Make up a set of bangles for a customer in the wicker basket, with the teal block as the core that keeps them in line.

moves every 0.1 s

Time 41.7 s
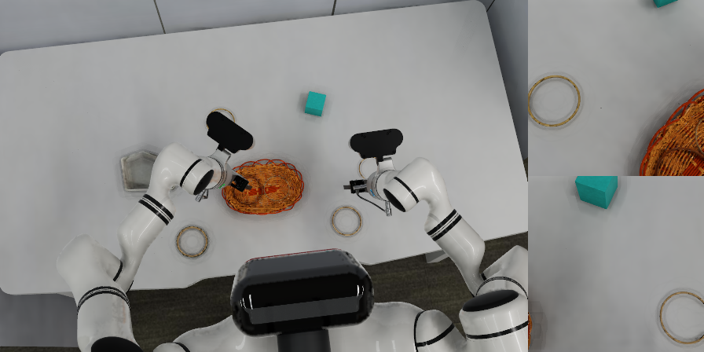C575 R556829333495596527599502513017e595751271 L487825338518595524581499442012e439742277

R502502499 L503501500501501500500e496495504
R503502499500501499500 L504501500e495494505
R503502499 L501500501501501500500
R502502498500501499500e505498502 L501500502
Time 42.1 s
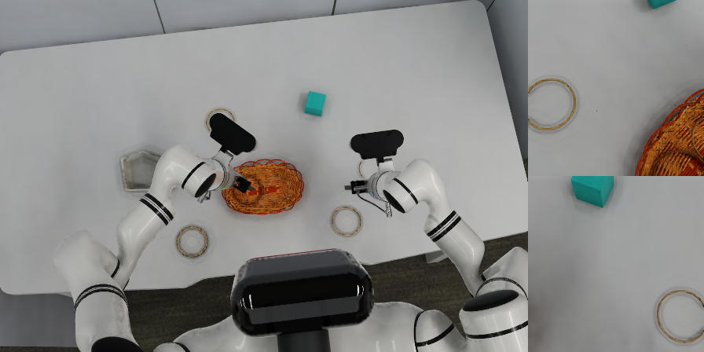C575 R557830333496596527599501512017e595751270 L488825338519595524581499441012e438741278

R503502498e505497502 L502501500500501500500
R503501501501501500500 L502502500
R502501500 L503502500500502500500
R502501499 L503501500
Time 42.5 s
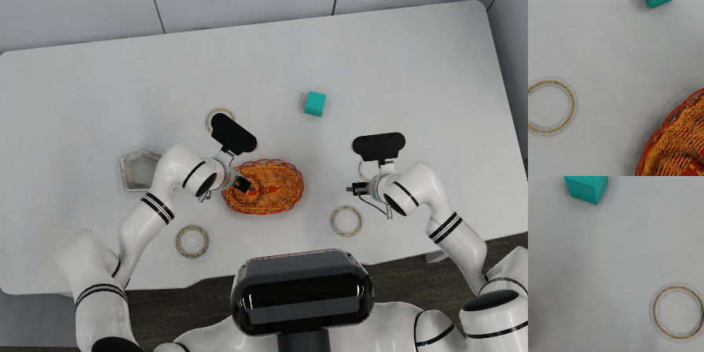C575 R558831332496596527599501511017e596751270 L488826338519595524580500440012e438740278

L502500500
Le498496503
Le498496503
hold
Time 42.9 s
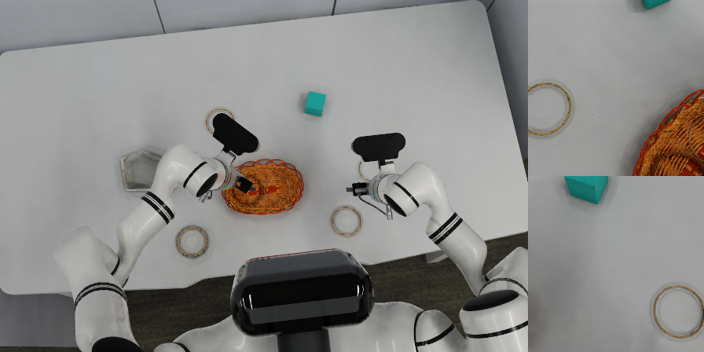C575 R558831332496596527599501511017e596751270 L489826338519595524579499439012e438740279

hold
hold
hold
R503502505 L505503501
R507505509 L509506502
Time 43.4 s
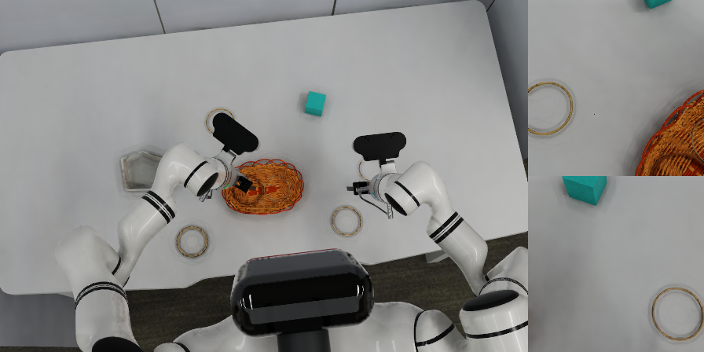C575 R559831333496596527599501511017e596750270 L489826338519595524580500440012e439740279

R507504509 L511505501
R506504509 L511505501
R506504511 L512506502
R507505511 L513507502
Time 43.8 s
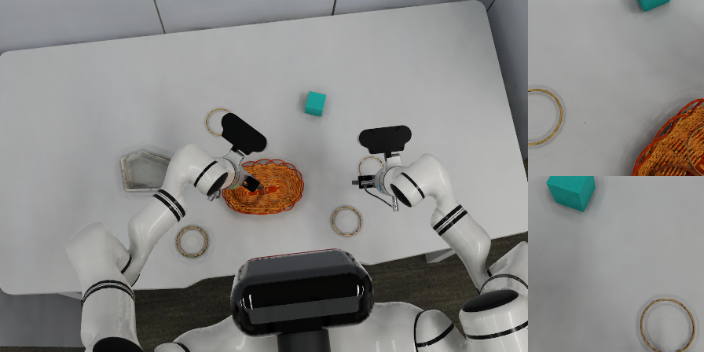C575 R562833337497596527599501511017e597749272 L493829339519595524580500440012e443740281

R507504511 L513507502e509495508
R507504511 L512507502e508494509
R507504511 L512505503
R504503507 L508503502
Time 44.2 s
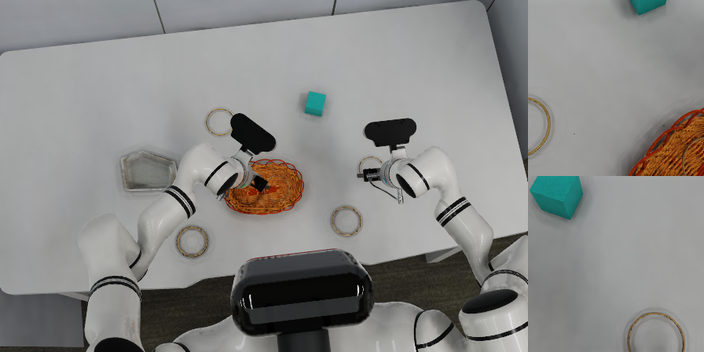C575 R565835341497596527599500511017e597748275 L497832340519595524580500439012e446739283

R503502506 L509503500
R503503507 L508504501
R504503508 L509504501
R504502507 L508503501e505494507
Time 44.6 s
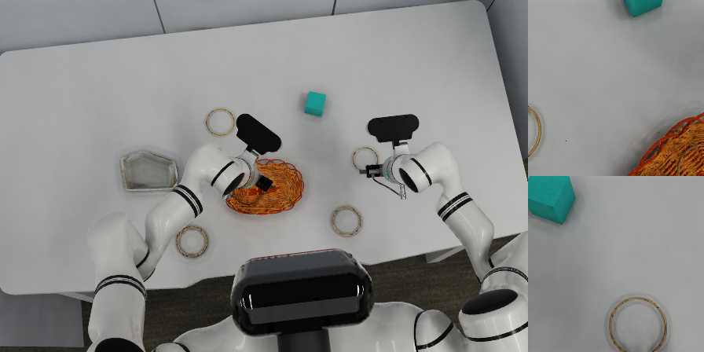C575 R567836343497596527599500511017e597748276 L499833340519595524580500440012e449739283

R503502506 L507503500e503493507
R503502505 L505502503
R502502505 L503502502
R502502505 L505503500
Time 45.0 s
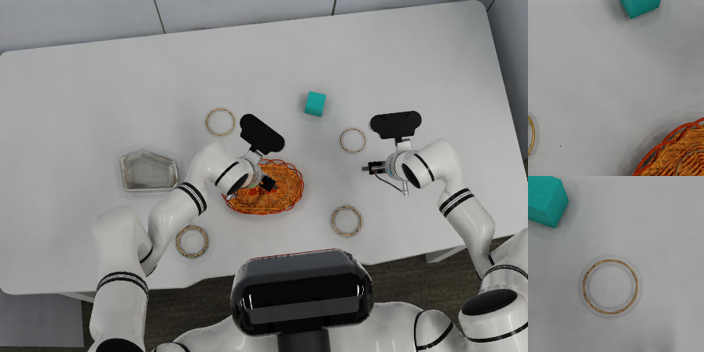C575 R568837345497596527599500511017e597747277 L501834341519595524580500440012e450737285

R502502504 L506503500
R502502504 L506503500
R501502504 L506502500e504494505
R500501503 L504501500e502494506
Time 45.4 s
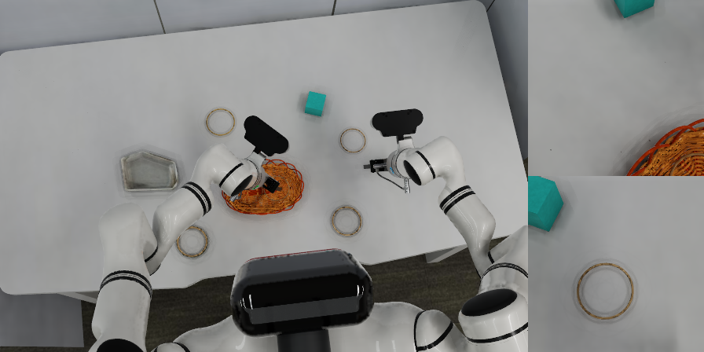C575 R569838347497596527599500510017e597747278 L503836340519595524579499439012e453736286

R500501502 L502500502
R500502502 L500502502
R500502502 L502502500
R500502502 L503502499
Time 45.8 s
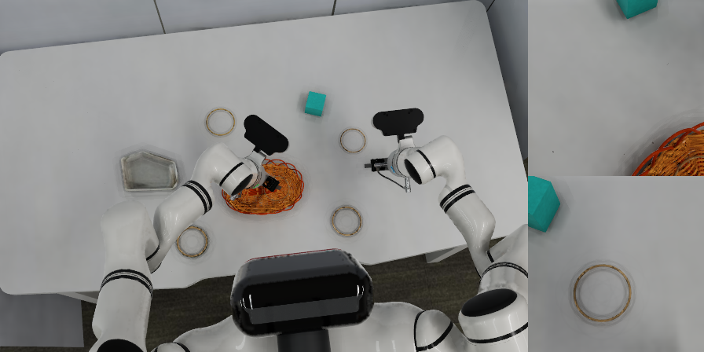C575 R570839347497596528599500510017e597747279 L503836341519595524580500439012e453735287

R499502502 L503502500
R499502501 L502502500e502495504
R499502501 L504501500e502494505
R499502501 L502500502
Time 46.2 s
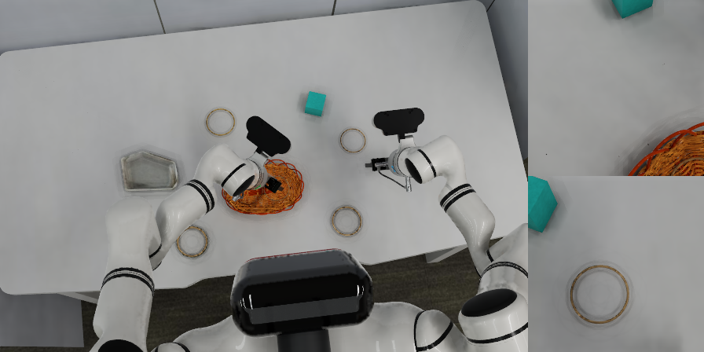C575 R571840348497596528599500511017e597747279 L504837341519595524579499439012e454734288

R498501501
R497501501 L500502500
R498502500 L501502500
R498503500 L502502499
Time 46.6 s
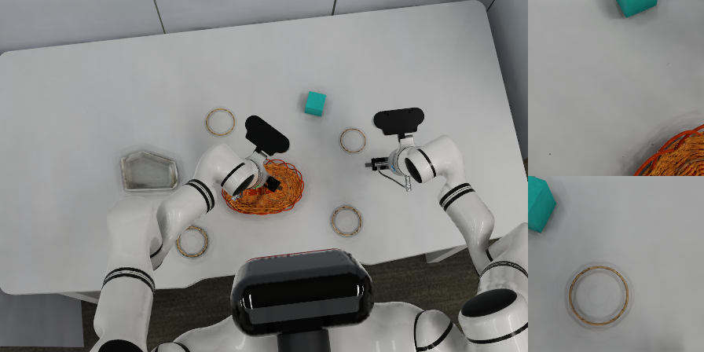C575 R571840348497596528599500511017e596747279 L503838341519595524580500440012e455734288

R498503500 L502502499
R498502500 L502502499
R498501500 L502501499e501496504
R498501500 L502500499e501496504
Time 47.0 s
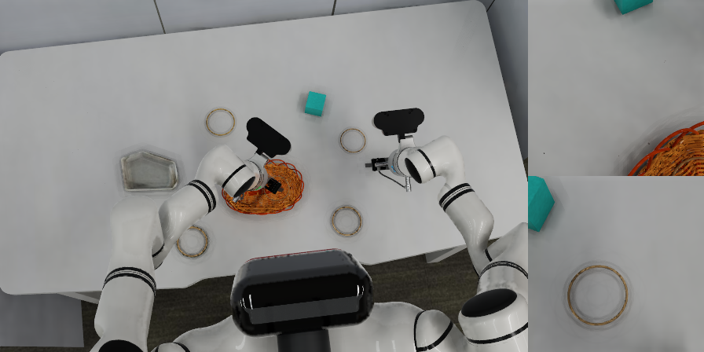C575 R571841348497596528599500510017e596747279 L504839341519595524579499439012e455734288

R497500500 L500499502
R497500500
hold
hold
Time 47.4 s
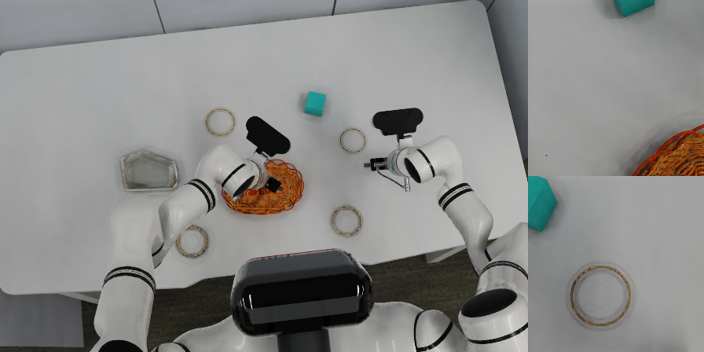C575 R570841348496596528599501511017e596747280 L504838341519595524579500439012e455734288

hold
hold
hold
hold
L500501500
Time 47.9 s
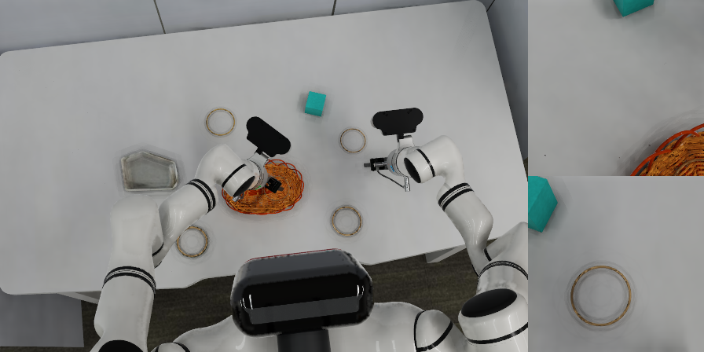C575 R570841348496596528599501511017e596747280 L504839341519595524579499439012e455734288

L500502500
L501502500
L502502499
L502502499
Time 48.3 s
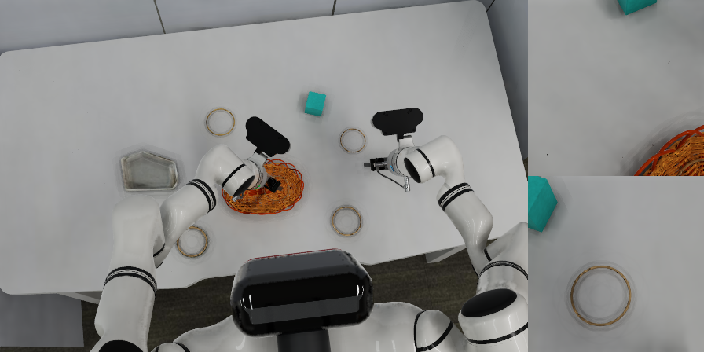C575 R570841348496596527599501511017e596747280 L503839341519595524580500440012e456734288

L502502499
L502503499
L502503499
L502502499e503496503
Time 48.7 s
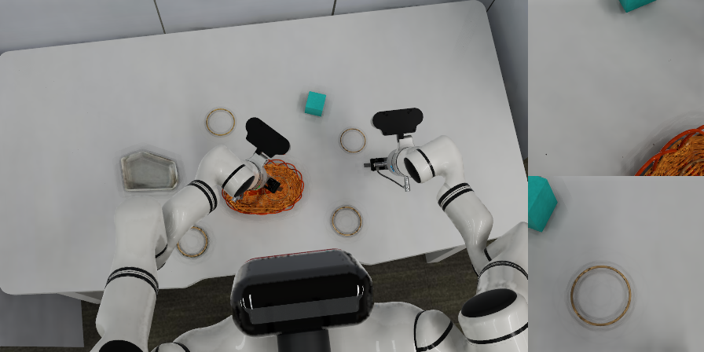C575 R570841348496596527599501511017e596747280 L504840341519595524580500439012e457734288

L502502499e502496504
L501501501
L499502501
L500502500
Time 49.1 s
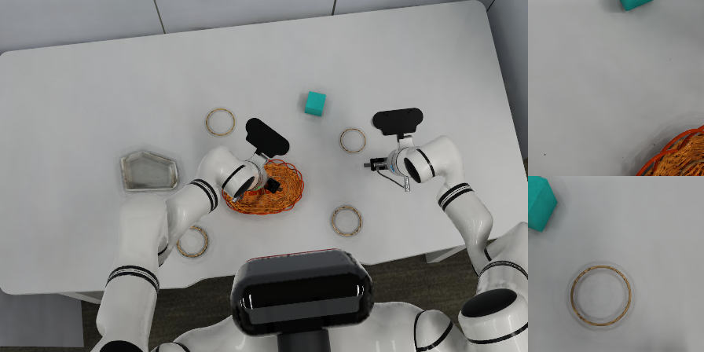C575 R570841348496596527599501511017e596747280 L503841341519595524580500440012e457733289

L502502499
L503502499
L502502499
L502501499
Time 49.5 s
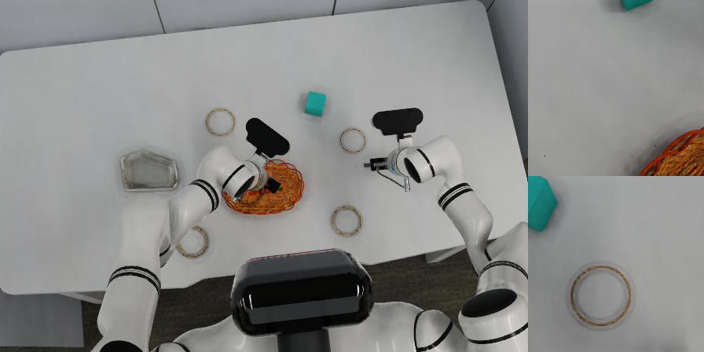C575 R570841348496596527599501511017e596747280 L504841342519595524580500439012e458733289

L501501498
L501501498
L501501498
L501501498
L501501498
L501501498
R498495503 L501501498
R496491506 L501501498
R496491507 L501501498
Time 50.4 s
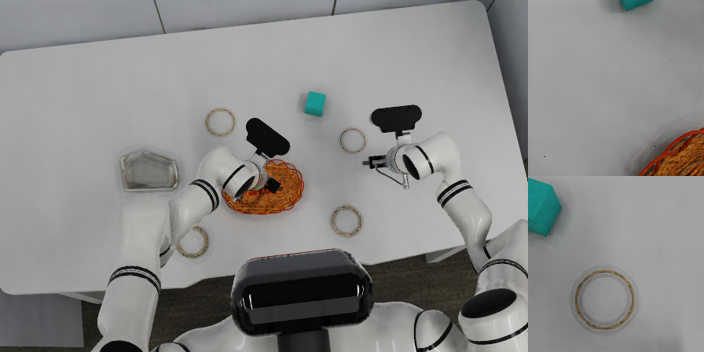C575 R569840349496596527599501511017e595746281 L504841342519595524580500439012e458733288

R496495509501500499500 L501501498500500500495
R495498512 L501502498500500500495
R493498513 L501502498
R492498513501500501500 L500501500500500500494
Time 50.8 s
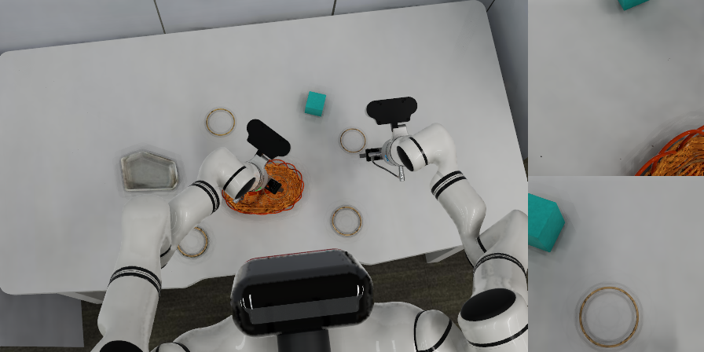C575 R567839354497596528599500510017e593745285 L504842341519595525579500439003e458734288

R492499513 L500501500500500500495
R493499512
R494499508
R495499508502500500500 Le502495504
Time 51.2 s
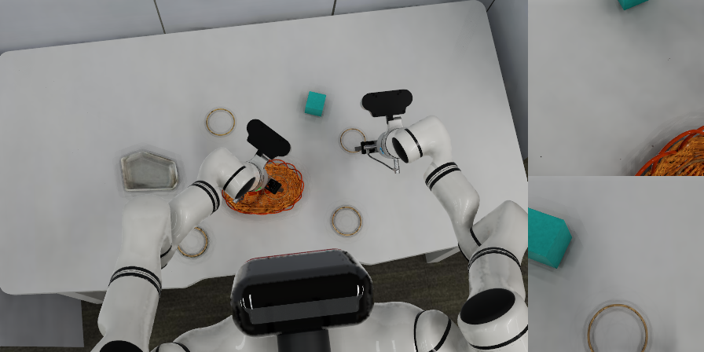C575 R565838357497596528599500510017e590744288 L504842341519595525579500439002e458733288

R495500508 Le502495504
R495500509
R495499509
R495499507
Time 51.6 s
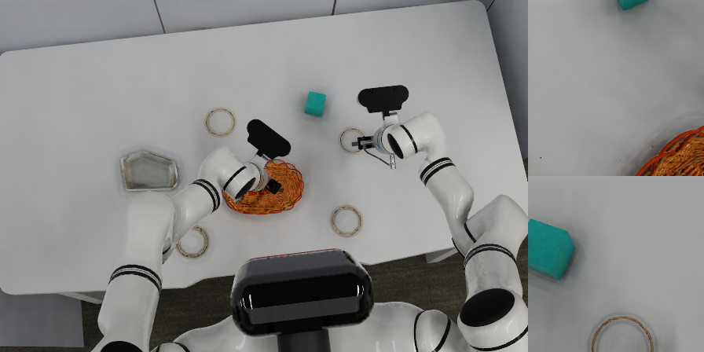C575 R563838360497596529599500510017e587743290 L504842341519595525579500439002e459732289

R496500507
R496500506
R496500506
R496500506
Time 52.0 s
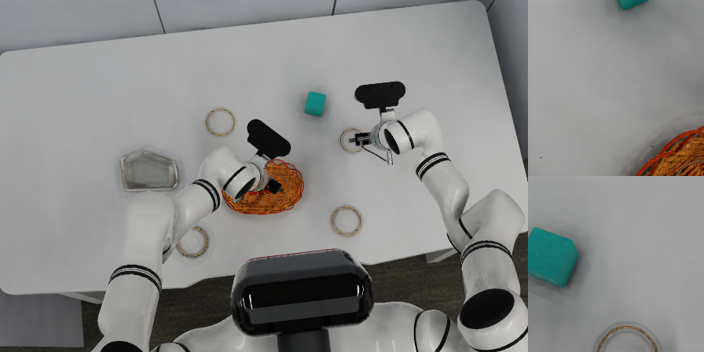C575 R562839362497596529599500510017e585742292 L504842341519595525579500439002e459732289

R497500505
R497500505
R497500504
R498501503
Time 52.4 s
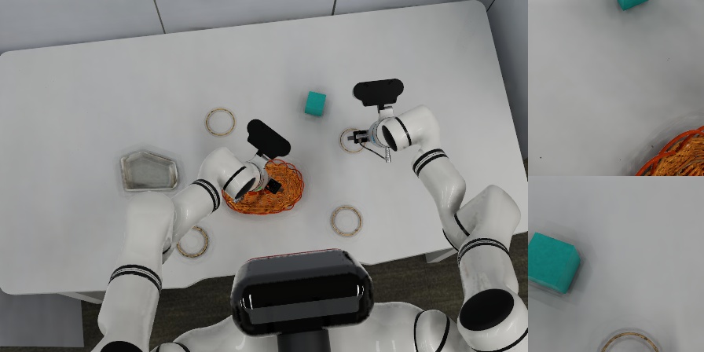C575 R561839364497596529599500510017e584741293 L504842341519595525579500439002e459732289

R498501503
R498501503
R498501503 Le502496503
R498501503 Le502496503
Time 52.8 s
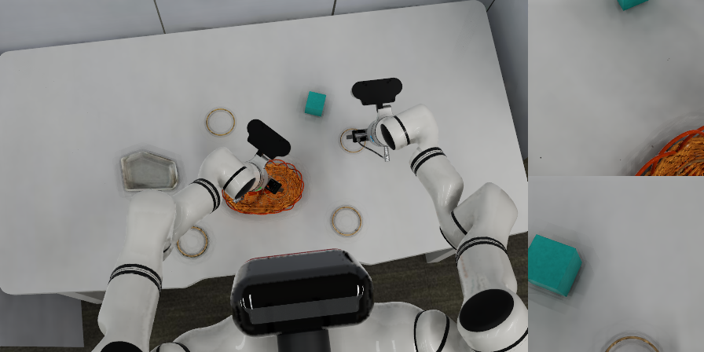C575 R561840364497596529599500510017e582741294 L504842341519595525579500439002e459732290

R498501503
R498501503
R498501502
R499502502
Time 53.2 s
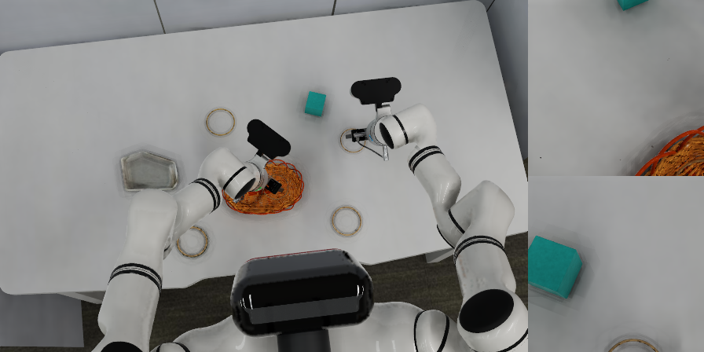C575 R561840365497596529599500510017e581741295 L504842341519595525579500439002e459731290

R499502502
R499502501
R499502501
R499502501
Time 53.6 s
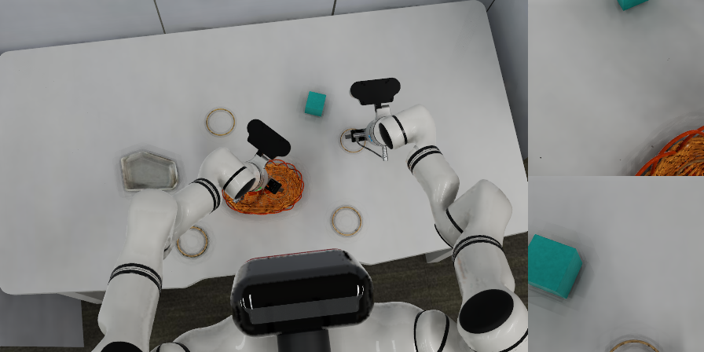C575 R560841365497596529599500510017e580740295 L504842341519595525579500439002e459731290

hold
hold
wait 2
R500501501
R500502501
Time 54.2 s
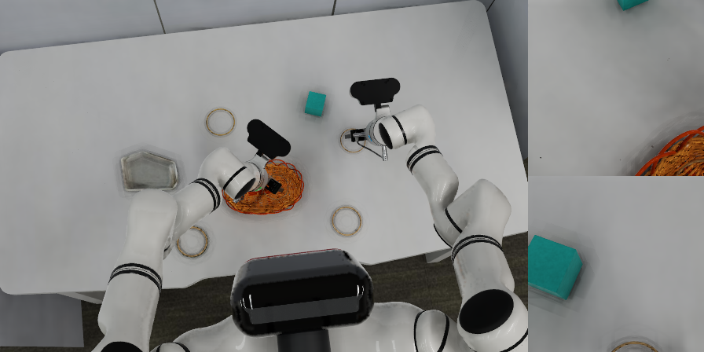C575 R560842365497596529599500510017e580740295 L504842341519595525579500439002e459731290

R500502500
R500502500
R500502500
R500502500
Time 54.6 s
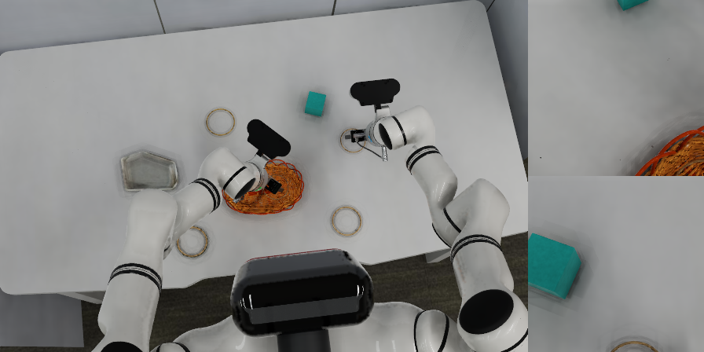C575 R560842365497596529599500510017e579740295 L504842341519595525579500439002e459731290

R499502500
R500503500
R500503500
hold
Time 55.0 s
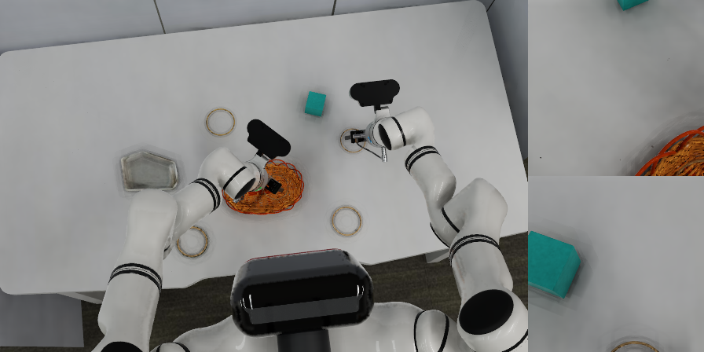C575 R560843365497595530599500510017e579740296 L504842341519595525579500439002e459731290

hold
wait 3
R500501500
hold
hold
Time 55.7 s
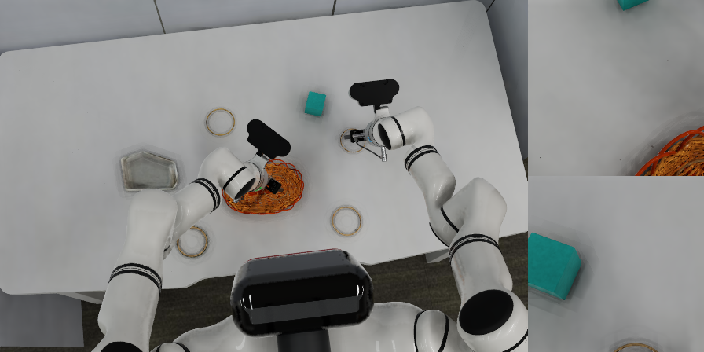C575 R560843366497595530599500510017e578740296 L504842341519595525579500439002e459731290

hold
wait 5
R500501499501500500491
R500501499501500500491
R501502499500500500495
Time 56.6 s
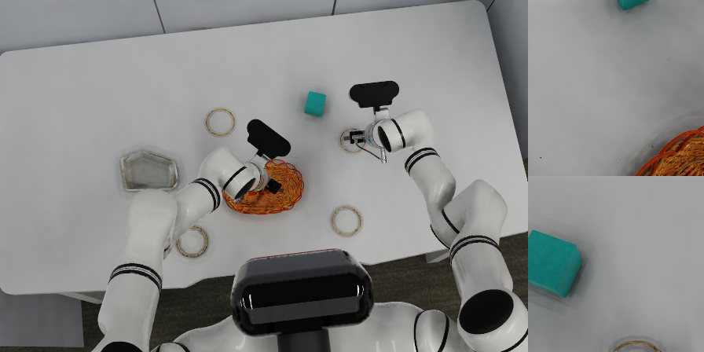C575 R560844365497595530599500510007e579741295 L504842341519595525579500439002e459731290

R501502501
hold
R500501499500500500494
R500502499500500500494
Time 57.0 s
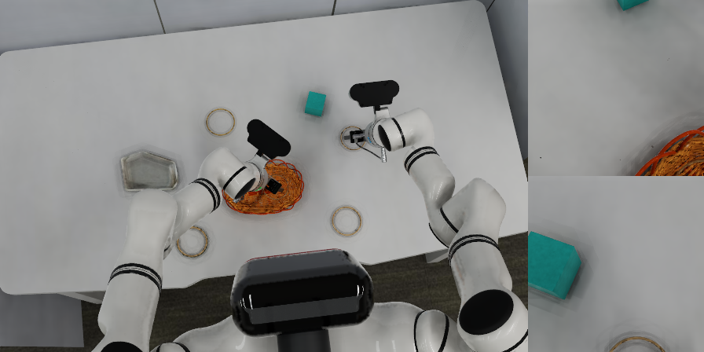C575 R560844366497595530599500510003e578740296 L504842341519595525579500439002e459731290

hold
hold
hold
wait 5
R500497498 L499497499
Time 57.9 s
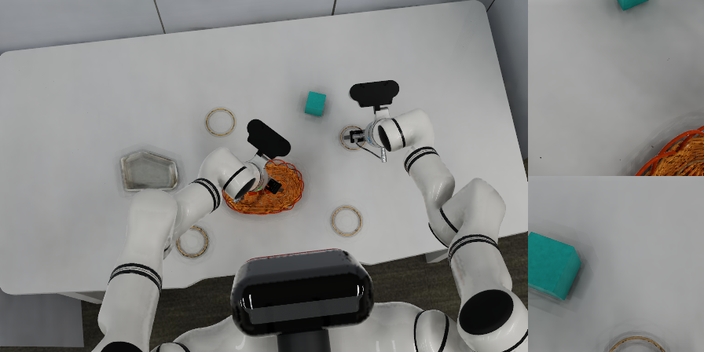C575 R560844366497595530599500510003e578740295 L504842341519595524579500439002e458731290

R500493498 L499493499
R497487496 L492487502500499501498
R494483493500498499498 L484482505500498501498
R486480486500496499498 L474478507501497501498
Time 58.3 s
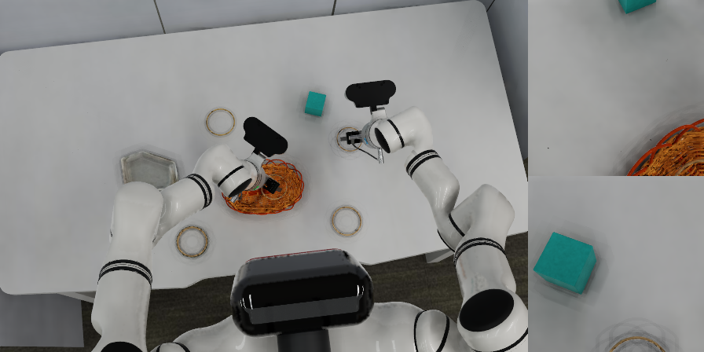C575 R558840364496595530599501511003e582742293 L503838340519595524580499440002e454728292

R482478481501497500498 L465476507501495501498
R477477477501496500498 L458476507501495501498
R476476475500496499498 L456475507501495501498e458487496
R472476474500495500498 L455475507501494501498e460487493
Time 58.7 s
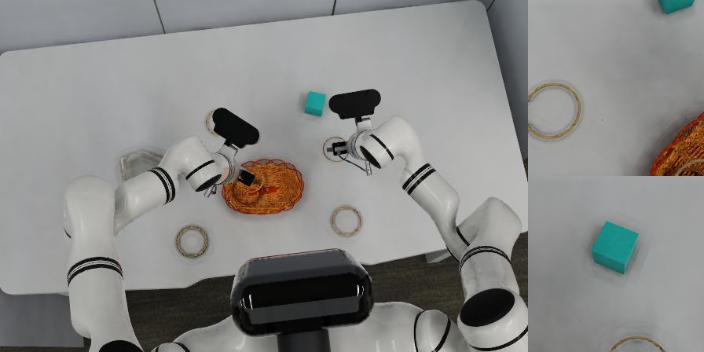C575 R547829354495595530599500517003e585745289 L488827342517595525584499446002e437721293

R471476473500495500498 L455475506501494501498
R473477474500496500498e499500500 L456475506501494501498
R473477476500496500498e497498504 L458476506500494500498
R476478480501496500498 L463478505500495500498
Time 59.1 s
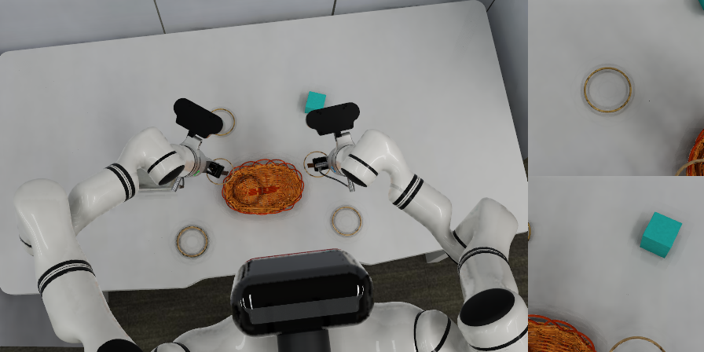C575 R537821344493595529598500521003e584745288 L474819343516595526587499452002e425715291

R478480481501496500498 L466480505501495501498
R481484484500497500498 L473484504501496501498
R484486488500498500498 L476486503500496501498e486494491
R489490492e498494508 L483490502e489497493
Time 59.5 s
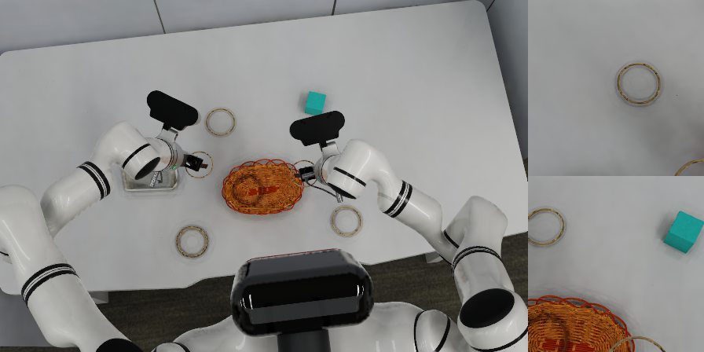C575 R529814337492595529597501525003e581745289 L462812345514595528590500457002e418710288

R492493494501498500498e501493509 L487494501
R498495499 L493496501
R499497501 L497497502
L499499501
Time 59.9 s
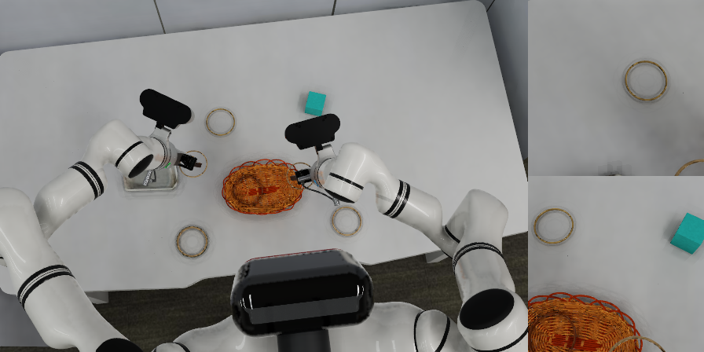C575 R527812336492595529596500527003e581744291 L460811345513595527590500457002e416710287

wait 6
R496503496 L496503501500499500498
R492506493 L492506501
R492506492500499500498 L492507501
R492506493500498500498e499498503 L493508500500498499498
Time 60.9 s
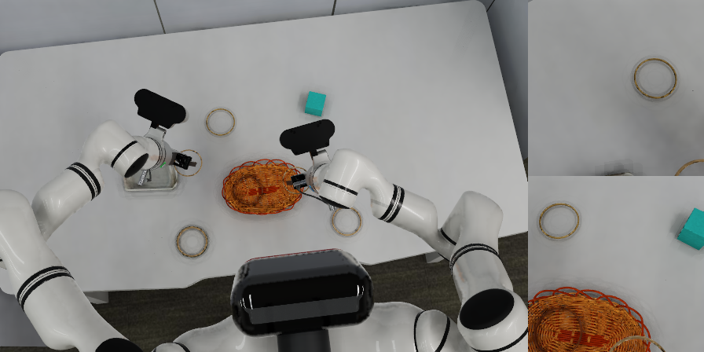C575 R525814334492595529596500527003e580745290 L457812346512595528591500459002e416710286

R491507492e499497504 L493509500
R491506493 L492510499
R490506493500498500498 L493509499
R489506492 L493510500500498500498
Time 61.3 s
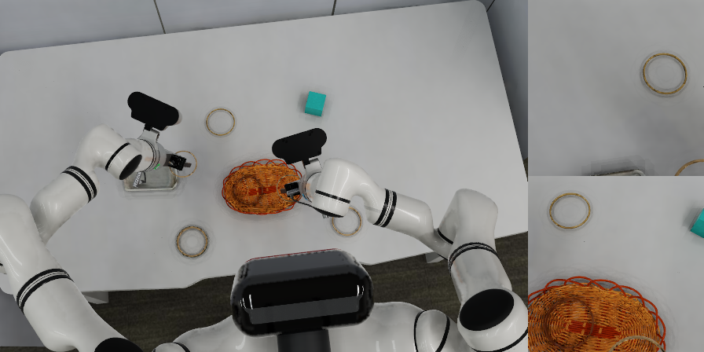C575 R521817330492595529596500529003e578744291 L454815346512595529592500460002e415712285

R489506492 L492509500
R489507492500499501498e497497505 L492509500
R489507492500498501498e497495507 L492510500500499499498
R491505494 L493510499
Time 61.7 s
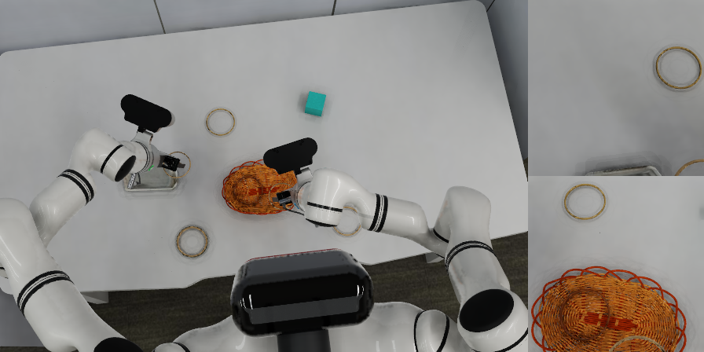C575 R518819327490595529595500531003e577744292 L450819347512595529592500461002e415714284

R491506493 L493509499499498500498
R489507491500498500498 L492509501
R489506492e494496505 L493509501
R489506492e494495507 L493509500500498499498
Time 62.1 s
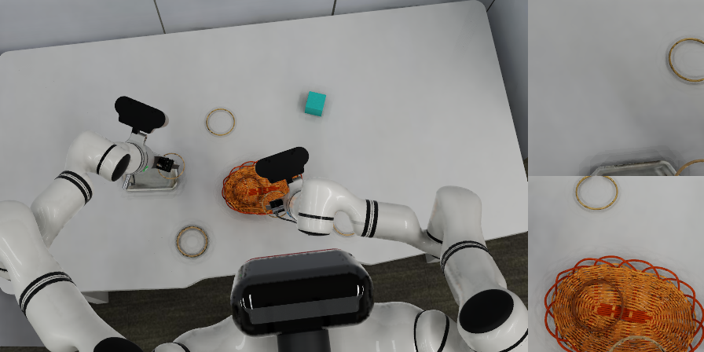C575 R514822324490595528595500532003e574744292 L447822347511595529593500463002e415716283

R490506493501498500498 L493509500
R490506492 L493509500
R489506492500498501498 L493509500500499499498
R488507492e492496505 L493509500500498499498
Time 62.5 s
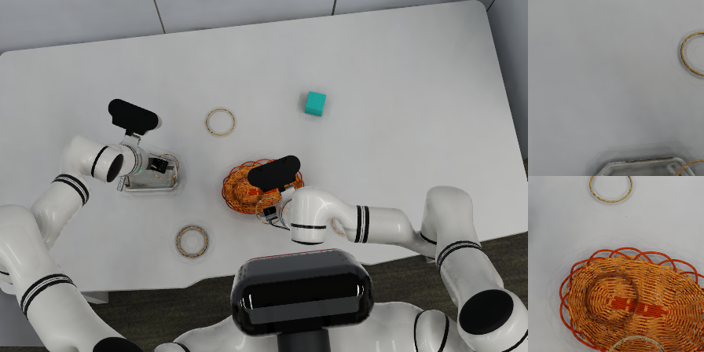C575 R510825320490595529594500534003e571744292 L443825347511595529593500464002e415718282

R490507492500498500498e492494507 L493509500
R489505493 L493509501
R489506492 L493509501500498500498
R488506491500498501498 L493509500
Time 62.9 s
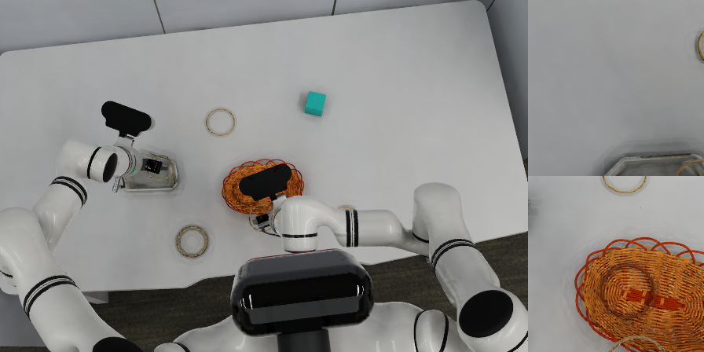C575 R507827317489595528594500535003e568742293 L440828348510595529594500466002e416720281

R489506491e491496504 L493509500
R490507491500498500498e490494506 L492509500500498499498
R490506493 L493509500
R490507492 L493509500
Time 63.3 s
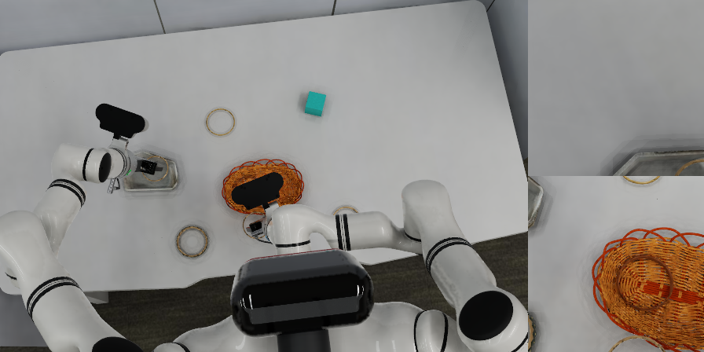C575 R503830314489595528593500537003e564741294 L436831348510595529594500467002e417723281

R489508491500498501498 L493509500500498500498
R490508492e490495503 L494509500
R494505496e492492506 L497506500
R496505499 L497506499
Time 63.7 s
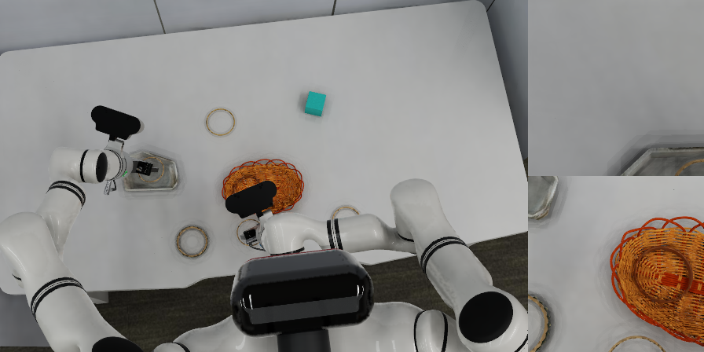C575 R500833312488595528592500539003e561740294 L434834349509595529595500469002e419725281

R498508500 L497506500
R498509498 L497507499
R498509498500499500498e495497502 L498506500500498499498
R498507499e495495503 L499505500
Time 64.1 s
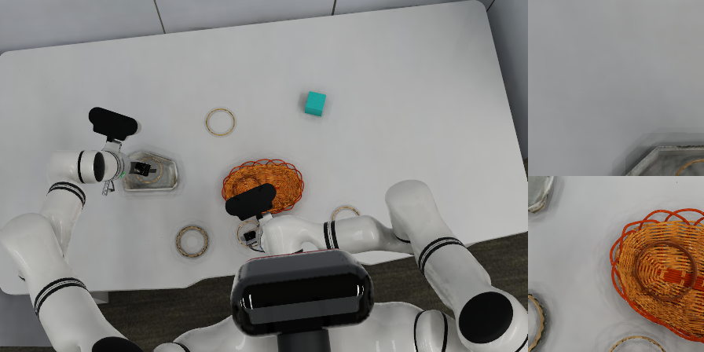C575 R500836311488595528592500539003e560740294 L432836349509595530595500470002e420726281

R497505500 L498505500
R499505500 L499505500
R499506499 L499505500
R499506499 L500504500
